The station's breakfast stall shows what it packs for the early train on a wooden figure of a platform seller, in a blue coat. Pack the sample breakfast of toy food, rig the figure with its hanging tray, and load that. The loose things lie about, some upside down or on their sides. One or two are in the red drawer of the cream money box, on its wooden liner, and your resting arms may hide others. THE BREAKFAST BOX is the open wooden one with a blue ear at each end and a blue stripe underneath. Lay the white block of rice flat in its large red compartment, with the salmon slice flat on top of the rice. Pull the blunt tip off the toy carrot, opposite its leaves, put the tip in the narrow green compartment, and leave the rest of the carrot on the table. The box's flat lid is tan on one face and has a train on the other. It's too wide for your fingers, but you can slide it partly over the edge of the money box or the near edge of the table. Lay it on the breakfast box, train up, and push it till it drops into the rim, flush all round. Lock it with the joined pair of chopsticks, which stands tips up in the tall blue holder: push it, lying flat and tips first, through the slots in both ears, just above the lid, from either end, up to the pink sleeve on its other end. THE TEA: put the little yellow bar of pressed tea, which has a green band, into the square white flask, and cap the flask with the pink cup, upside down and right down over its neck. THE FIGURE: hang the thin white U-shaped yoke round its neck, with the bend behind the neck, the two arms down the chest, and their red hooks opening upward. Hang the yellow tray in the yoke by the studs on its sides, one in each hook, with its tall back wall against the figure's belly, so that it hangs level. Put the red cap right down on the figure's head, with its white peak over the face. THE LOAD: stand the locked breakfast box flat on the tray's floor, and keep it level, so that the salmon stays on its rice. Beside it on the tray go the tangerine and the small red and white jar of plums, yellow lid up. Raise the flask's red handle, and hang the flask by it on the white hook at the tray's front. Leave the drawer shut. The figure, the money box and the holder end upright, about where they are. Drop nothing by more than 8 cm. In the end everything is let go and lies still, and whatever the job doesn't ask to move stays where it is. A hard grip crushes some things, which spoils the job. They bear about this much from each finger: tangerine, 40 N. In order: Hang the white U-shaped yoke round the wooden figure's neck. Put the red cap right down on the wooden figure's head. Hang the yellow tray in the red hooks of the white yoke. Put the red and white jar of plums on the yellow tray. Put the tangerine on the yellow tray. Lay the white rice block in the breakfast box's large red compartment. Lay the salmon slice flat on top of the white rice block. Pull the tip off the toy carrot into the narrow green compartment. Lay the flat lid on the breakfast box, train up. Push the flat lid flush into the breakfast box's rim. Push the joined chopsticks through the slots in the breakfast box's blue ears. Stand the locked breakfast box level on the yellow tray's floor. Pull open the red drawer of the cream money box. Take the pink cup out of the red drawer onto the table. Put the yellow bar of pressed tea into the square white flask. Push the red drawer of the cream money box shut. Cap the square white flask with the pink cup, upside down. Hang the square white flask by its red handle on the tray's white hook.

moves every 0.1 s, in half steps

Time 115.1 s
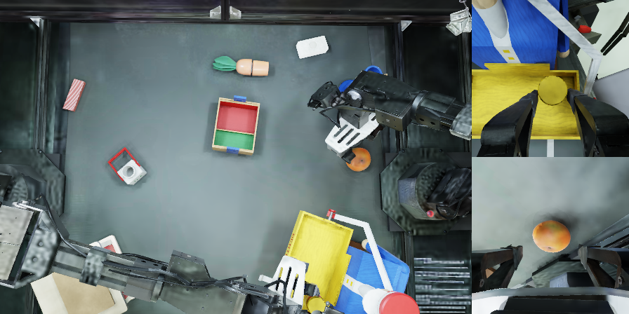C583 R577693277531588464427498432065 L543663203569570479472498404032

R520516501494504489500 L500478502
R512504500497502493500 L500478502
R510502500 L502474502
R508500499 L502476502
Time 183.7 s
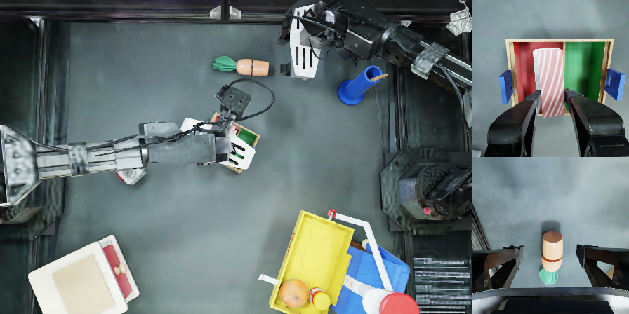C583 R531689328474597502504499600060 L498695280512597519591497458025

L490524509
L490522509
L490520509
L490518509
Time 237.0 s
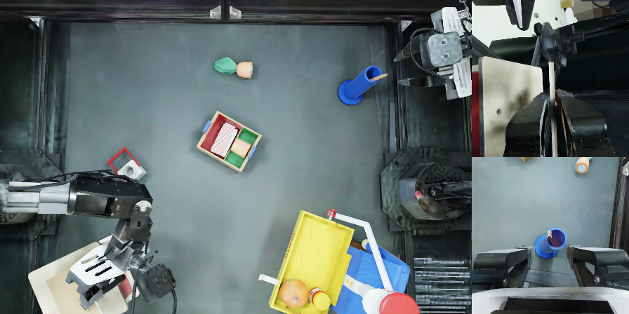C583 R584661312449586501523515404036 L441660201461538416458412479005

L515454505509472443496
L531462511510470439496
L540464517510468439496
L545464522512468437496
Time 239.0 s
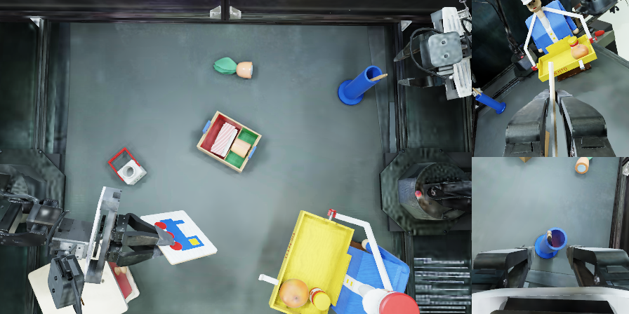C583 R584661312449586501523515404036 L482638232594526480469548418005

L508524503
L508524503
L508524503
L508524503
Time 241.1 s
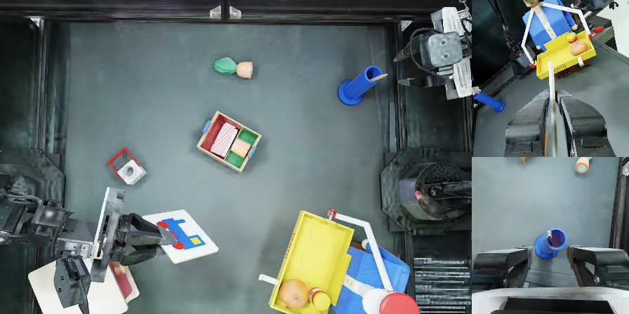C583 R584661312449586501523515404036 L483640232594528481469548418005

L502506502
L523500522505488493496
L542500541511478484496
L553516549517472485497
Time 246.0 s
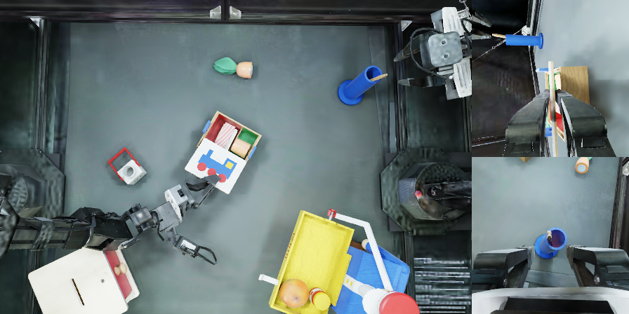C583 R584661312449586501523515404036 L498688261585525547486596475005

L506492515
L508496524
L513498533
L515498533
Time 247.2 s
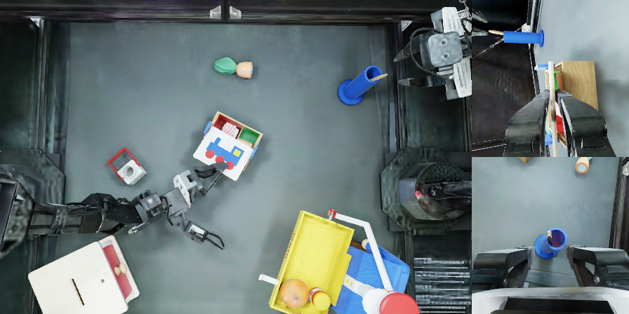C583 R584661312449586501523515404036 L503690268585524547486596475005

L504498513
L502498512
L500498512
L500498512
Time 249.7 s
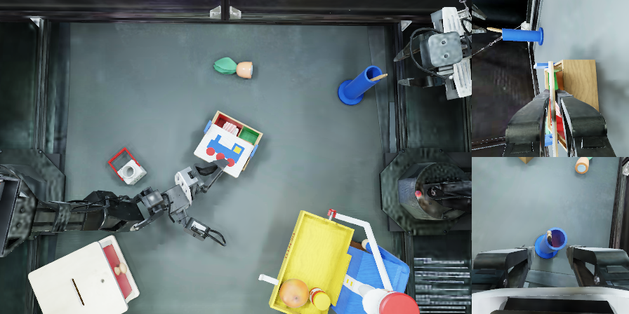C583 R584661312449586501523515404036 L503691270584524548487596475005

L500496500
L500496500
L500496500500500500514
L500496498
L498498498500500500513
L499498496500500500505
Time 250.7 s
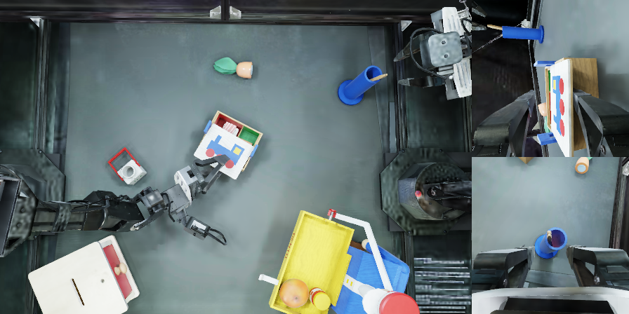C583 R584661312449586501523515404036 L502691271584524549488596474043

L500506490500502500515
L500506490500502500508
L500504490
L500504490
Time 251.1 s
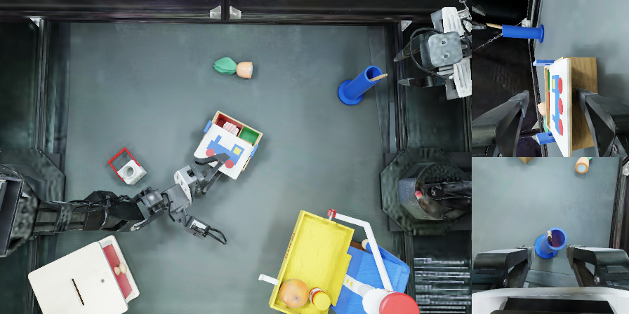C583 R584661312449586501523515404036 L502691271584524549488596474054

L494502485
L487500480
L480498474
L474494473
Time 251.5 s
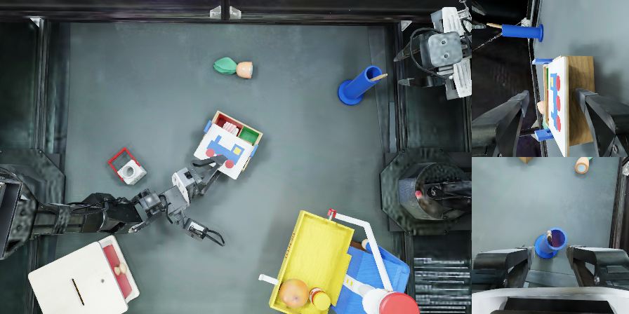C583 R584661312449586501523515404036 L501691270584524549488596474054

L476492476
L477494478
L479496482
L484496485
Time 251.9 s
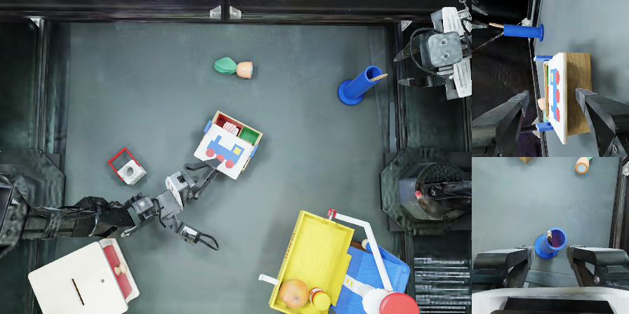C583 R584661312449586501523515404036 L498690268584524549488596474054

L484496485
L483496483
L483496483
L488498484
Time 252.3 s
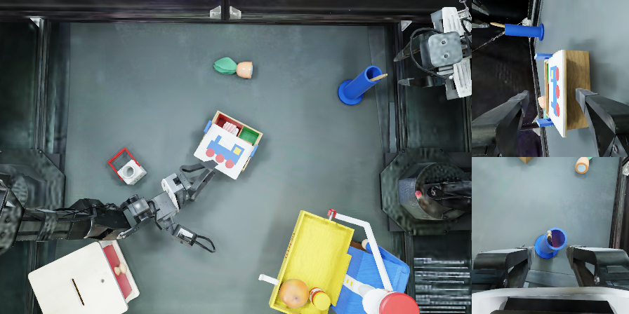C583 R584661312449586501523515404036 L496690267584523549488596474054

L492500487
L494500489
L494500489
L492500489
L494502489
L494500489
L494500489
L493500491
L494500489
L496500489
L496502487
L496502489
L496502487
L494502489
L496502489
L496502487
L496500489
L496500489
L496502489
L496500487
L494502489
L496502487
L496502489
L496502489
L486498484
L477494478498502500500
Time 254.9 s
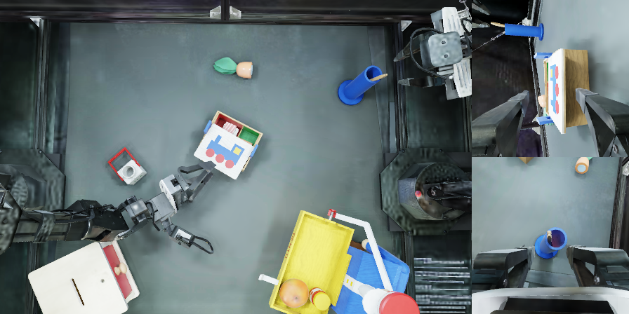C583 R584661312449586501523515404036 L495689266584524549488596474054

L473496477483486493500
L477498482468472485500
L488498486459462479500
L500498490453456476500
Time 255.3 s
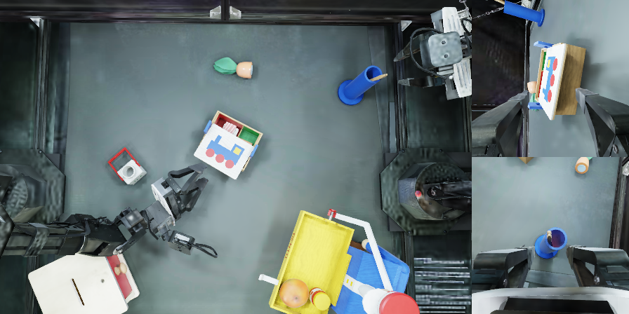C583 R584661312449586501523515404036 L491689264576526559504589455054

L505502495451454476500
L505506495451454476500
L505510495451454478500
L506510491451456478500
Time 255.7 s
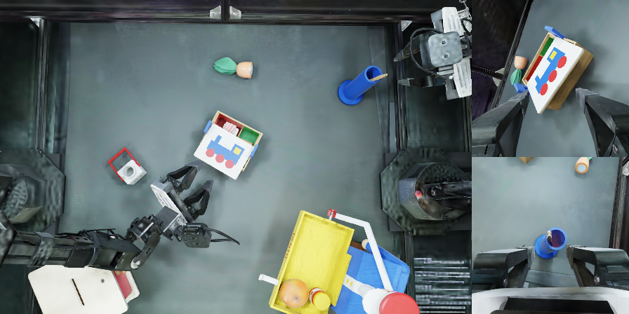C583 R584661312449586501523515404036 L491689265561535571534570437054

L506512491451456478500
L508510491451456478500
L507510493451454478500
L507510497449454475500
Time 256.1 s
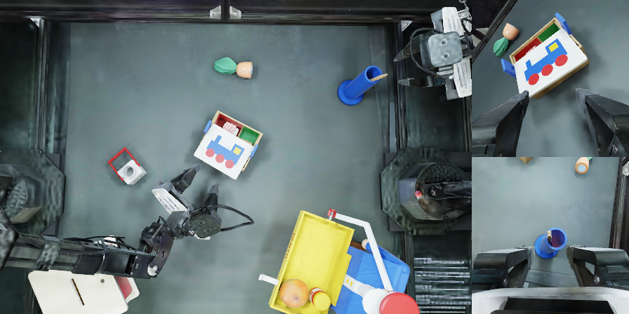C583 R584661312449586501523515404036 L492691263546549574561542433054

L508508499449454475500
L508506499449454475500
L511502498453456476500
L511498498455458476500
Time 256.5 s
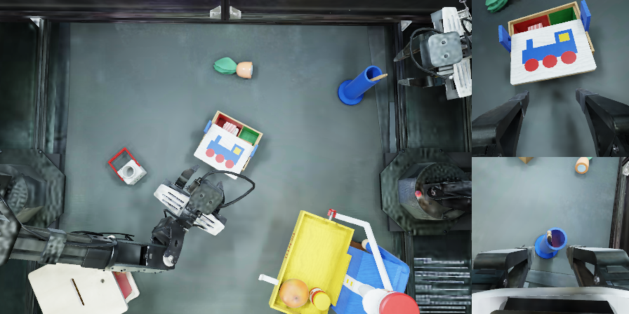C583 R584661312449586501523515404036 L492694263534563570582517445054

L511494496466470482500
L511492498476480486500
L511490498487492492500
L510490500495498495500
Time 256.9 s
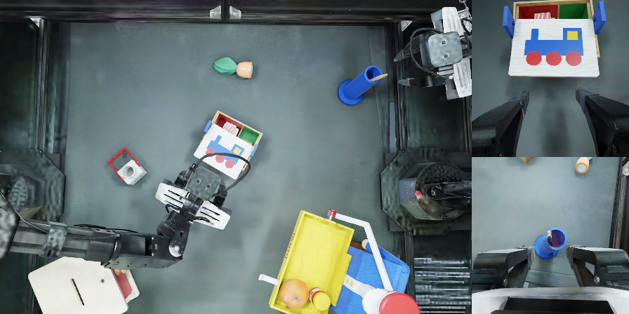C583 R584661312449586501523515404036 L492695263528571564590503457054

L508490499
L508488499
L508488499
L510488500
L510488500
L508488499
L508488499
L508488499
L508488499
L508488499
L508488499
L508488499
L508490499
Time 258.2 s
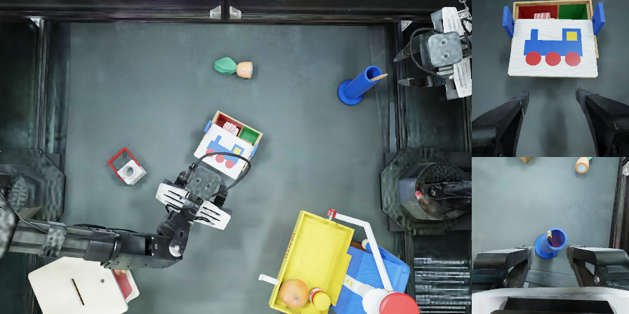C583 R584661312449586501523515404036 L492694263528572564591502458054

L508492499
L506494501
L504496501
L504496501
L504496501
L504496501
L504496501
L504496501
L504496501
hold
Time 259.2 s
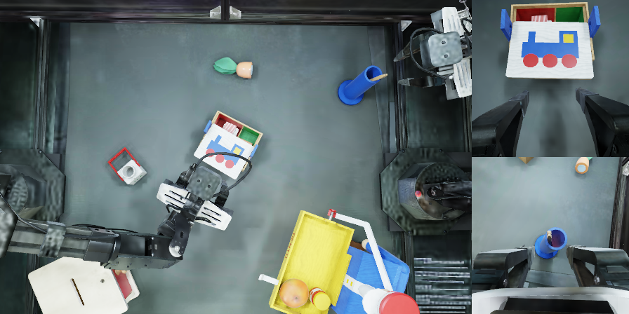C583 R584661312449586501523515404036 L493693263530571564590501457054

hold
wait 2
L501504504
L503508507
L506512515
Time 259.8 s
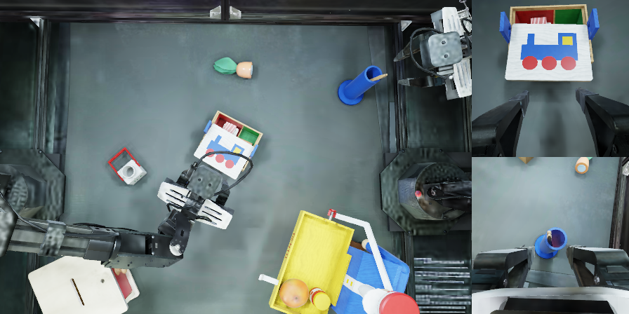C583 R584661312449586501523515404036 L494693264530571563590500457054

L509518522500500498500
L510518524
L508518526
L508514524
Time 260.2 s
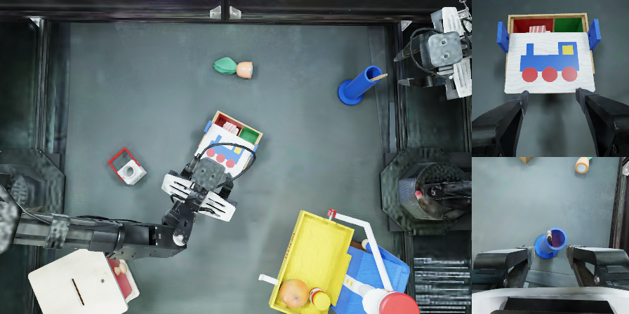C583 R584661312449586501523515404036 L496694268532571563590498457054

L508514526
L508512526
L509514522
L507512517
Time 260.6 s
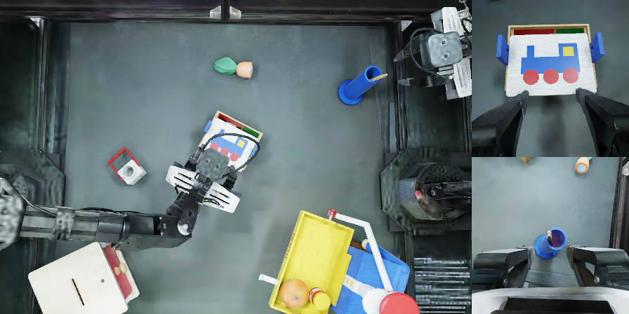C583 R584661312449586501523515404036 L498694272532571563590498457054

L504510513
L502508511
L504508511
L500494502
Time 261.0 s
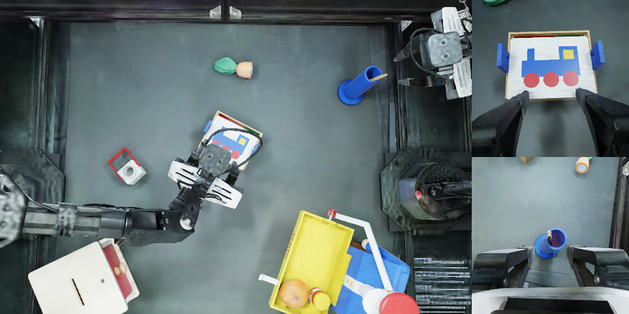C583 R584661312449586501523515404036 L499694274532571563590499457054

L495480493
L492474487
L493470481
L495482481
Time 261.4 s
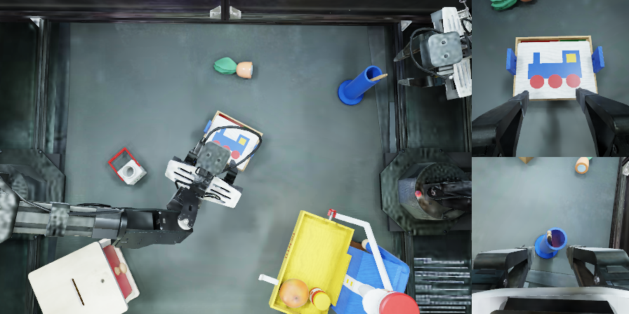C583 R584661312449586501523515404036 L498690274530571564591500458054

L499492484
L500500486
L500502488
L500502488
L500502488
L500502488
L500502488
L500502488
L500502488
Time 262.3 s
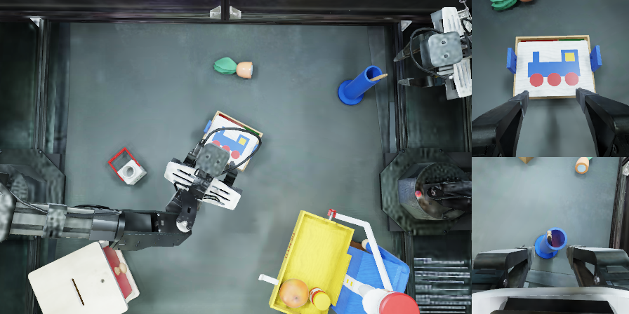C583 R584661312449586501523515404036 L498689273530571564590500457054

L500502490
L499500494
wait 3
L500504498
L500508500
L501518496
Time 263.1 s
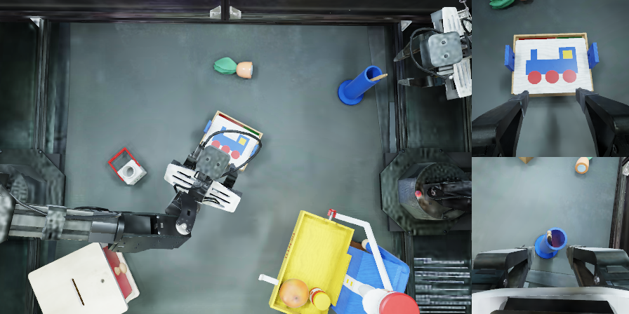C583 R584661312449586501523515404036 L498689272531571563590499457054

L499530496
L496542497
L494548499
L497538508
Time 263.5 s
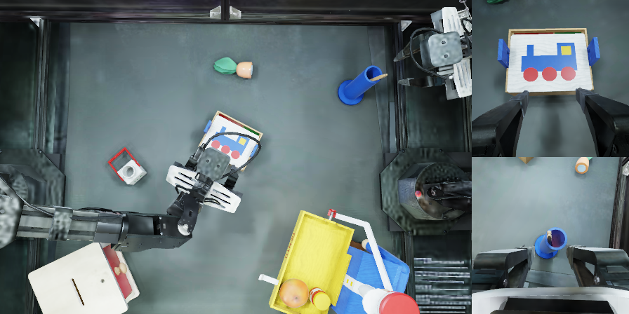C583 R584661312449586501523515404036 L498693271532571563590498457054

L498528514
L499520516
L499518520
L498516524
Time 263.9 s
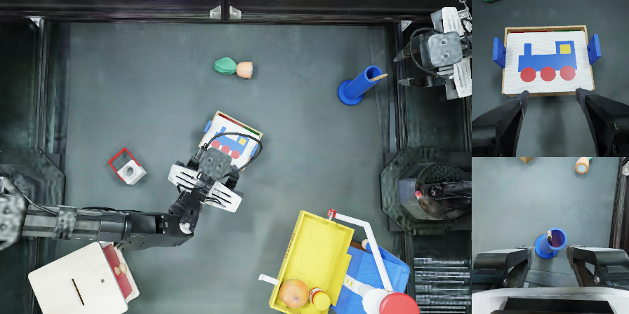C583 R584661312449586501523515404036 L499694271532571563590498456054

L500510524
L503510521
L503508521
L503508519
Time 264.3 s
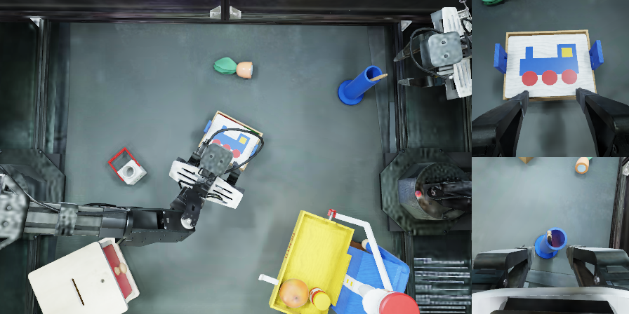C583 R584661312449586501523515404036 L500694274532571563590498456054

L501508516
L500510514
L500512510
L497500506
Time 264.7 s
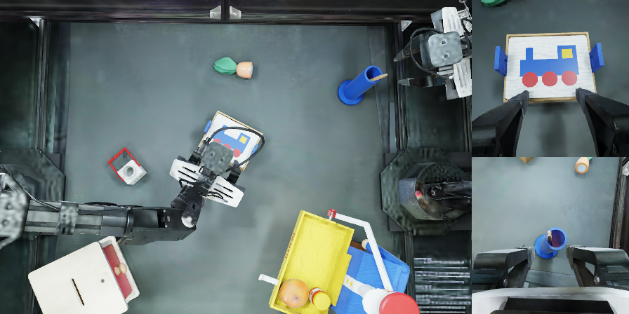C583 R584661312449586501523515404036 L500694274532571563590499456054

L494486499
L491476492
L492466487
L496476487
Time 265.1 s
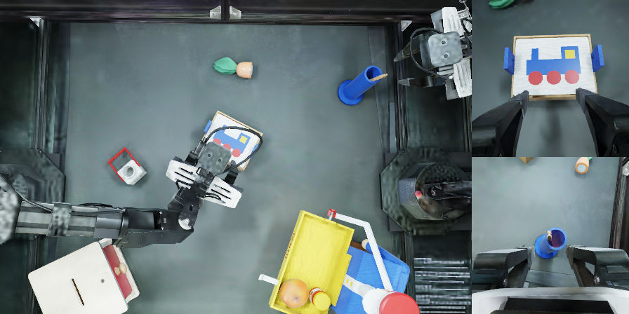C583 R584661312449586501523515404036 L498690273530571564590500457054

L501486492
L502496498
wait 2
L502504500
L500508498
L499522496
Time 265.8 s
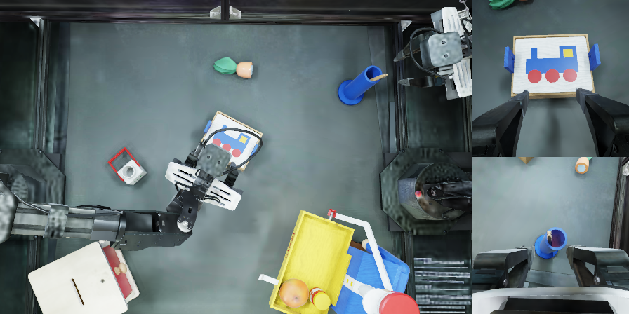C583 R584661312449586501523515404036 L498689273531571563590500457054

L497532493
L495534495
L496534501
L497534506
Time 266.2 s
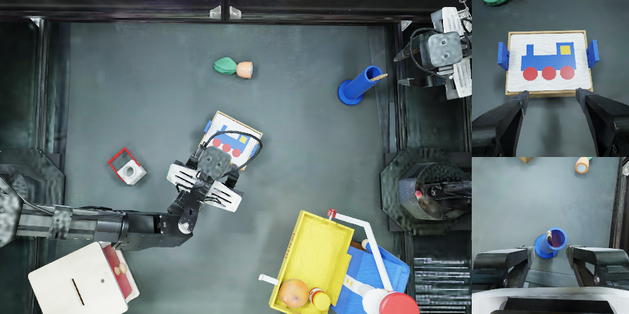C583 R584661312449586501523515404036 L499692272532571563590498456054

L495530507
L496524512
L497518518
L497518518
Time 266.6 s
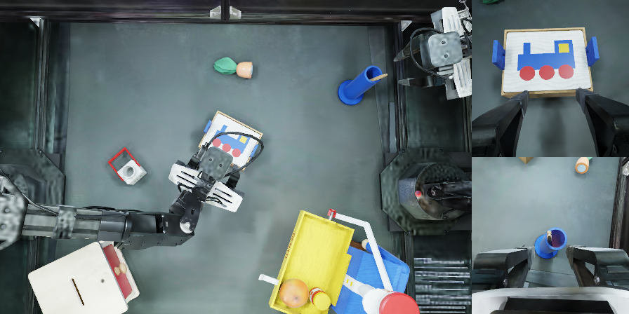C583 R584661312449586501523515404036 L499694272533571563590498456054

L498514522
L500512522
L500512522
L503510519
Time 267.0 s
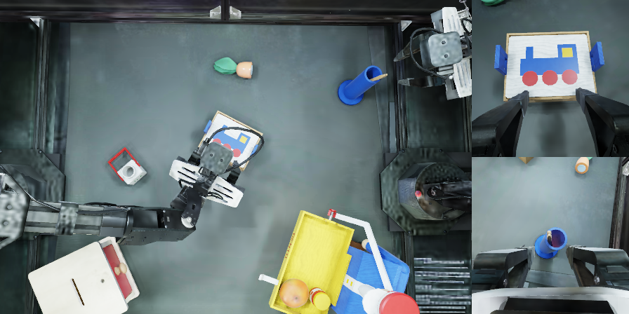C583 R584661312449586501523515404036 L500694274532571563590498456054

L502510514
L500510512
L500510510
L498510512
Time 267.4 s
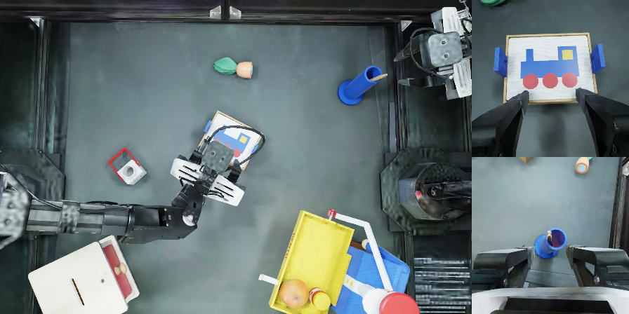C583 R584661312449586501523515404036 L500694275531571563590499456054

L499506508
L499504504
L500506502
hold
L500504502
L498504502
L500504502
L500504502
L498504502
L498506502
L498504502
L500504502
L500504502
L498504502
L500504502
L498504502
L498504502
L498504502
L498504502
L498504502
L498504502
R496506499 L500504502
R492510499 L500504502
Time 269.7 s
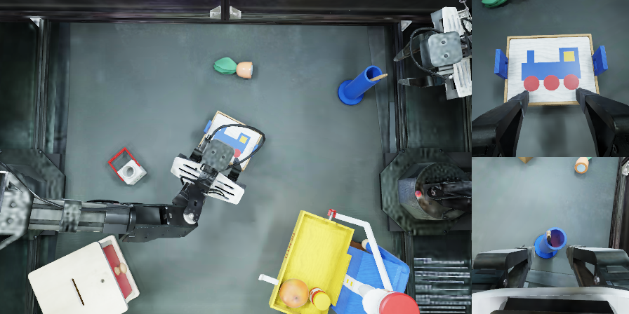C583 R584661313450586502523515404036 L500695275531571563590499457054

R486522498 L498504502
R481530495 L498504502
R481526495 L498506502
R483522495 L498504502
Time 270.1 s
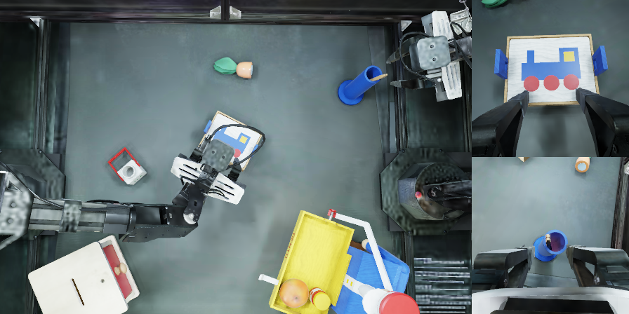C583 R581665313450586502523515404036 L500695276531571563590499456054

R485520495 L498504502
R485520495
R487520496
R488516496
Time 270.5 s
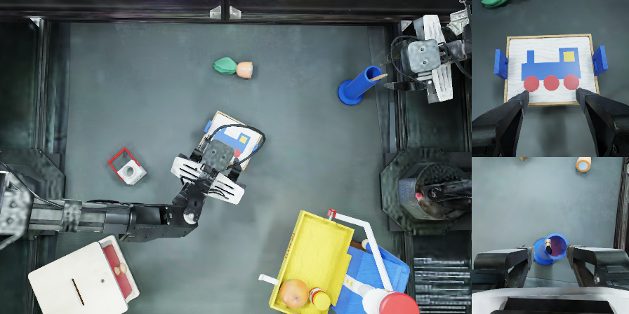C583 R579668313450586502523515404036 L500695276531571563590499456054

R488516496
R487516494
R489512494
R493506495
